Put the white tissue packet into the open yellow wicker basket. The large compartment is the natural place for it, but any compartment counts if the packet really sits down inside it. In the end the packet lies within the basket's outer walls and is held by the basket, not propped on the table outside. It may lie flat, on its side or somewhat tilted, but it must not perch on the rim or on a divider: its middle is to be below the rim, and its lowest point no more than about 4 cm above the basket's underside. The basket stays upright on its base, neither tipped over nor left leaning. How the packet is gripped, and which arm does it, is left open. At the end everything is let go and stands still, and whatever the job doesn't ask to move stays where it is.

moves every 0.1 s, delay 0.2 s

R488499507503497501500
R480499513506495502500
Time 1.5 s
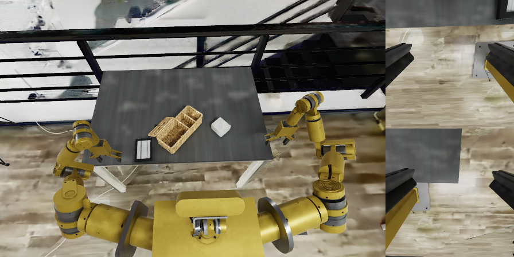C561 R621783381501600497600499504092e656730348 L384782353499600498600501501092e348735327

R463498522509491505500
R452498528512488506500e492497505
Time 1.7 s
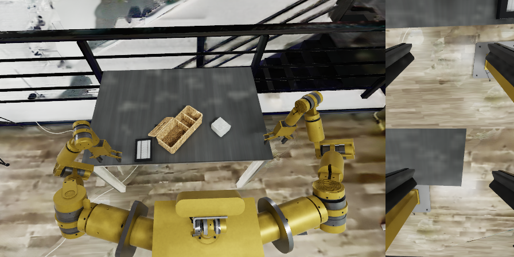C561 R615782384499600502600501508092e654731349 L384782353499600498600501501092e348735327

R445498531513487507500e492498505
R446497532513486507500
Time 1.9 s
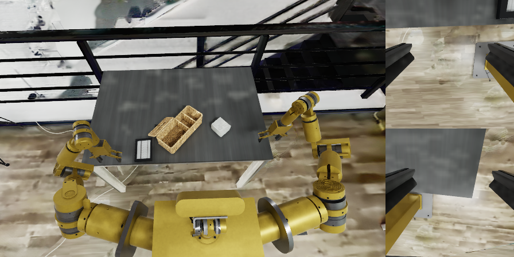C561 R603782391492599511598506517092e651731350 L384782353499600498600501501092e348735327

R443497532512485509500
R442498532512485510500
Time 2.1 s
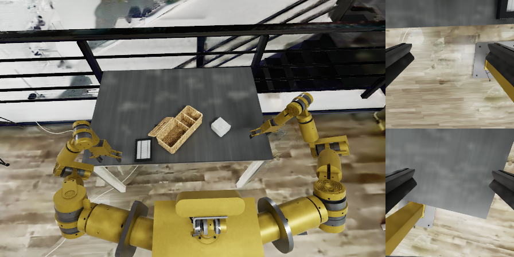C561 R590780398484597520595510528092e648731351 L384782353499600498600501501092e348735327

R445502530511486509500
R446505529510485509500
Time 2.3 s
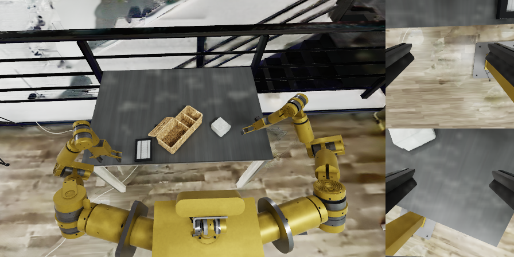C561 R576778405473592527590514541092e645734351 L384782353499600498600501501092e348735327

R451507526508486510500
R458510523506488509500
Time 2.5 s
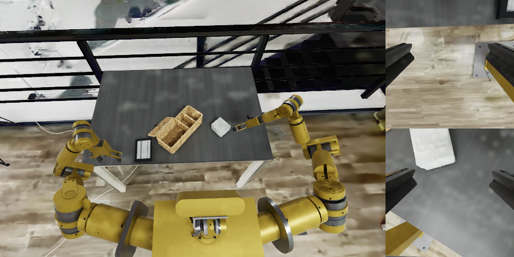C561 R563778412462587531583517553092e641737350 L384782353499600498600501501092e348735327

R472511516504492505500
R482510509502495503500
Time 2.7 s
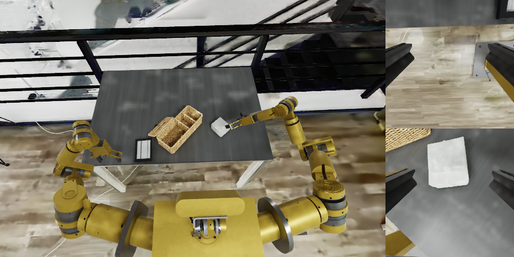C561 R553779418453582532576519562092e638739349 L384782353499600498600501501092e348735327

R493507503501497501500
R503506499
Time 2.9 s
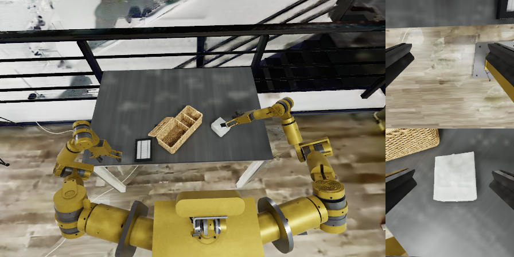C561 R548780420449579532573520566092e636741349 L384782353499600498600501501092e348735327

R505505499
R505505499
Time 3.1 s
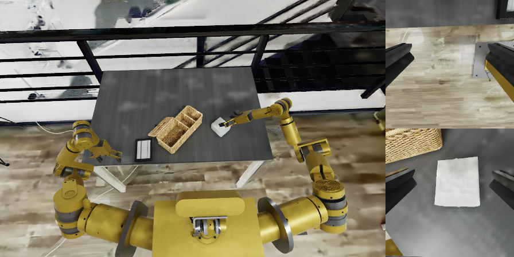C561 R547780420448579532572521566092e636741349 L384782353499600498600501501092e348735327

R505504498
R505504498
R504503500
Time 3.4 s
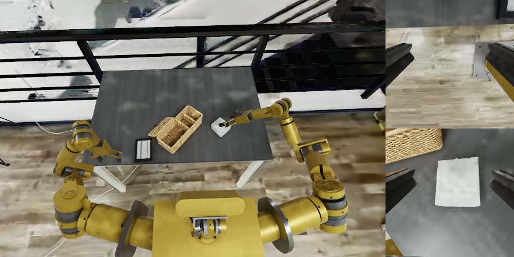C561 R547781420448579532572521566092e636741349 L384782353499600498600501501092e348735327

R502502500
hold
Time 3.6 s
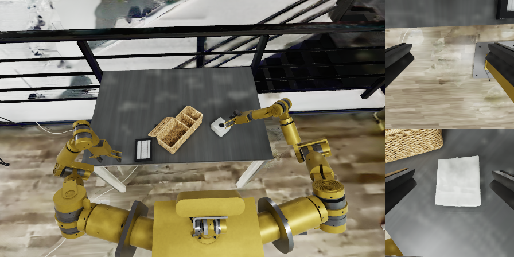C561 R547781420448579531572521566092e636742348 L384782353499600498600501501092e348735327

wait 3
R501511503
R502522506
R500526503
R498525502499500501500
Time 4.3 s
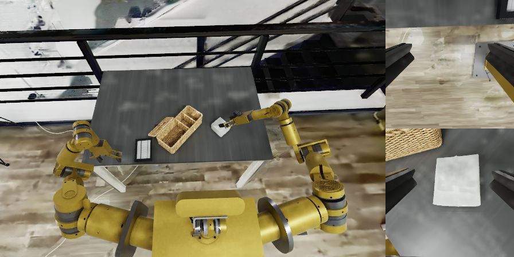C561 R548785421448579531572521567092e636743347 L384782353499600498600501501092e348735327

R494520500
R492516498
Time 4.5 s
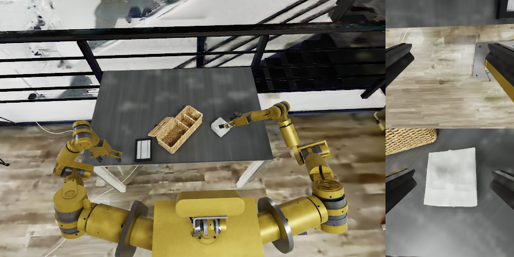C561 R548791422448579531572521566092e636745346 L384782353499600498600501501092e348735327

R491514499501499499500
R492514500501499498500
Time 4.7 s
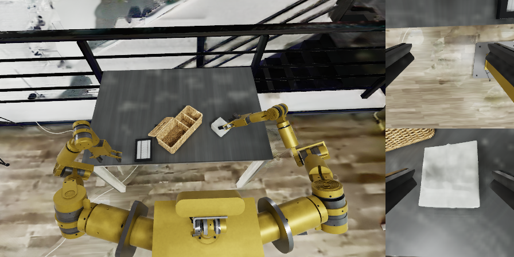C561 R546794422448579531572521566092e635746345 L384782353499600498600501501092e348735327

R494509502504500494500
R495504505507500491500
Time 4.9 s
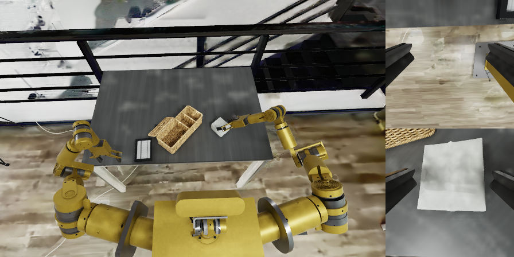C561 R545797422449580532572520567092e633747344 L384782353499600498600501501092e348735327

R494502505508499492500
R495504504508499492500
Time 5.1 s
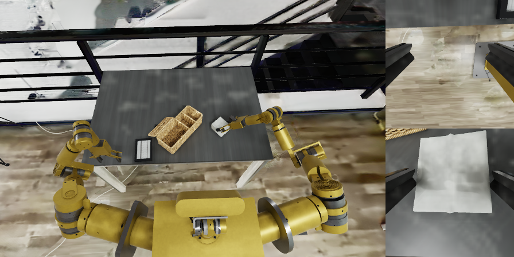C561 R544799423455582536573511567092e631748344 L384782353499600498600501501092e348735327

R498501500505500495460
R499496498501500499460
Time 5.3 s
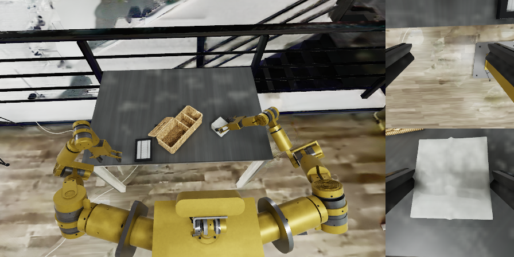C561 R544800424460582541573502568092e630748344 L384782353499600498600501501092e348735327

R501498499500500500460
R500499500500500500460
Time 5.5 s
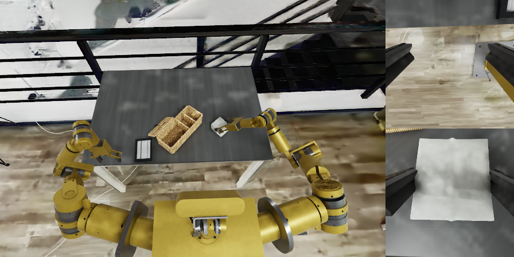C561 R543799424460581542573500568075e629748344 L384782353499600498600501501092e348735327

R500500500500500500460
R500500500500500500460
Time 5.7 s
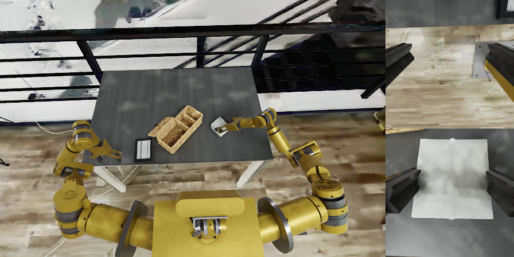C561 R543799424460581542573500568075e629748344 L384782353499600498600501501092e348735327

R499487500
R499474500
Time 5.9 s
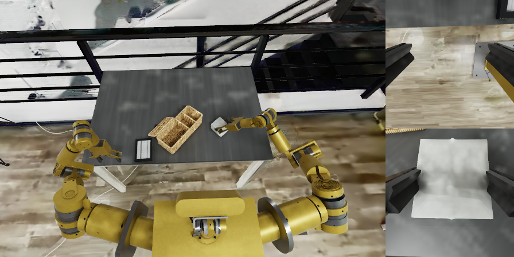C561 R543799424460581542573500568075e629748345 L384782353499600498600501501092e348735327

R491458500501499501490
R484448499501498501490
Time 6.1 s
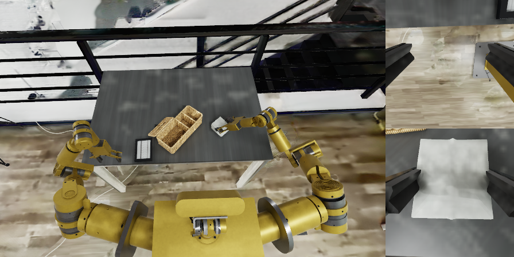C561 R543794423461582542573501568075e628746346 L384782353499600498600501501092e348735327

R472447497501497500490
R461448496501497500490
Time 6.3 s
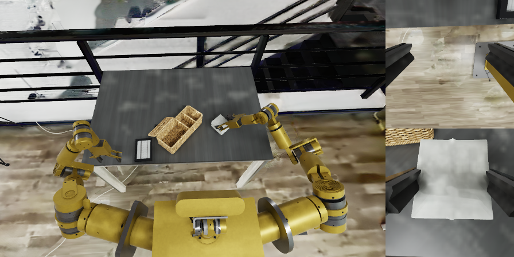C561 R541784423460582541573501569075e625741350 L384782353499600498600501501092e348735327

R448461491501496501490
R440474489501496501490
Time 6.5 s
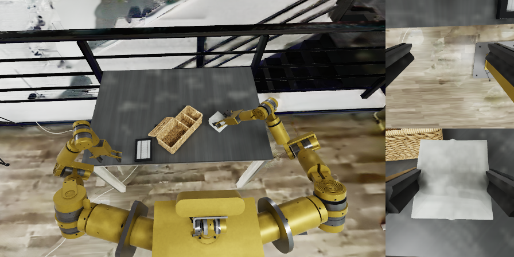C561 R534774421460582540571501570075e619736354 L384782353499600498600501501092e348735327

R436488485501496501490
R435496485501496501490
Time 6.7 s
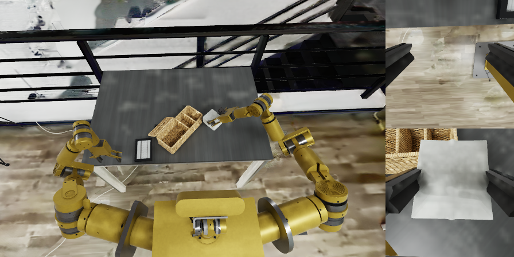C561 R522769418459582540570500572075e610732355 L384782353499600498600501501092e348735327

R435501483500496500490
R436501483499496500490
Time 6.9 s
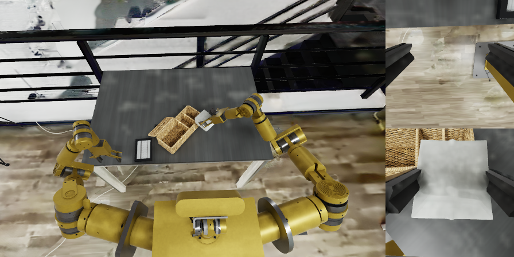C561 R510769415457581539568500573075e600730354 L384782353499600498600501501092e348735327

R436500483499496500490
R435500483500497501490
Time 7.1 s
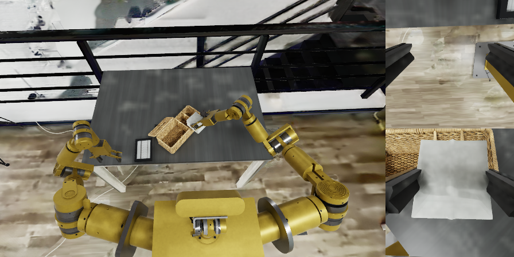C561 R497770412457582538566500575075e590727352 L384782353499600498600501501092e348735327

R441499483500497501490
R447500483500497500490
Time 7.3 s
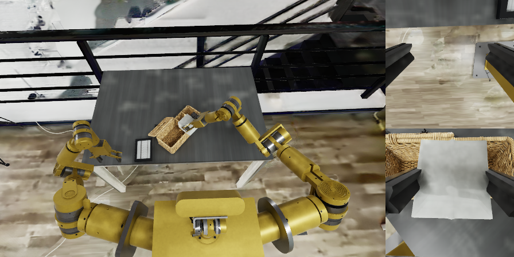C561 R484770409456581538565500576075e581724349 L384782353499600498600501501092e348735327

R462499488
R474499491500498500490
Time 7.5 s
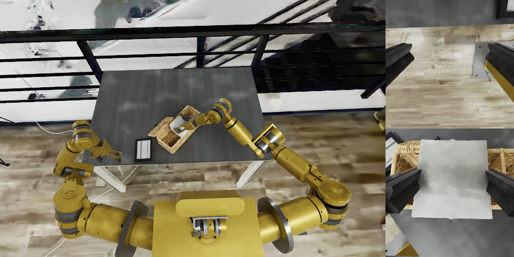C561 R474771406455581537564500577075e573720346 L384782353499600498600501501092e348735327

R487498495
R497499498e501495502
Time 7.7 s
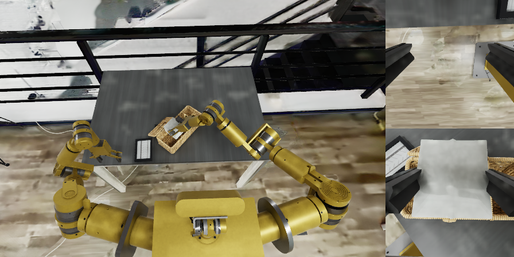C561 R468771404455581537563500578075e569718344 L384782353499600498600501501092e348735327

Re502496503
R501499502
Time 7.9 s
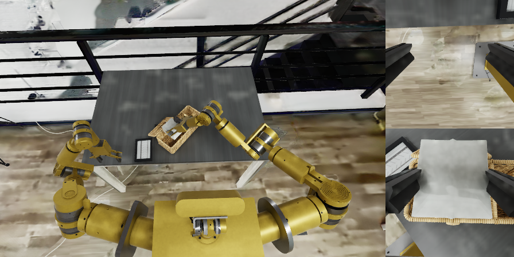C561 R466770403455581536562500578075e568717344 L384782353499600498600501501092e348735327

hold
hold
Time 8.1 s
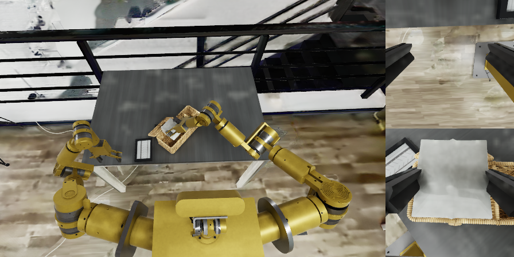C561 R466770403455581536562500578075e568716344 L384782353499600498600501501092e348735327

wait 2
R501513500
R502526501499501500490
R504536500
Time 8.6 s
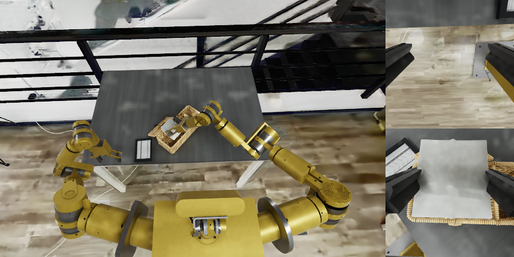C561 R466771403454581537562500578075e569717344 L384782353499600498600501501092e348735327

R503538500
R503538499
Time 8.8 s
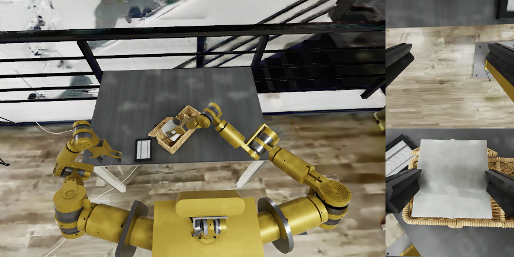C561 R466778403454581536563501578075e569720343 L384782353499600498600501501092e348735327

R502536498
R501529498
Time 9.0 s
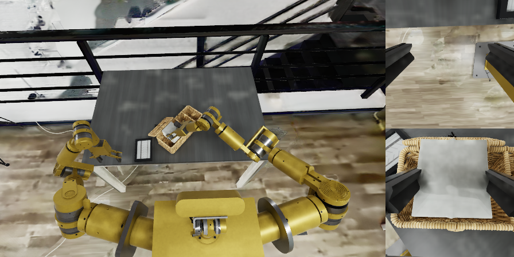C561 R466785404454581536563501578075e570724342 L384782353499600498600501501092e348735327

R501521498e504504501
R500516498e504501502
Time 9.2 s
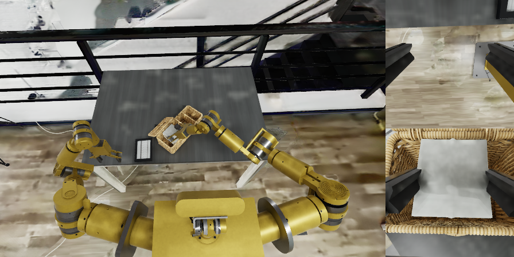C561 R467792403454581536563501578075e571726341 L384782353499600498600501501092e348735327

R501513501
R501508500
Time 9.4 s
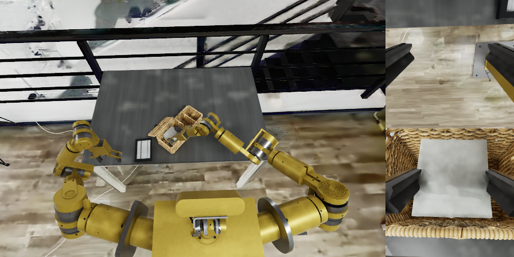C561 R467796403455582536563501578075e571727341 L384782353499600498600501501092e348735327

R500503499
hold
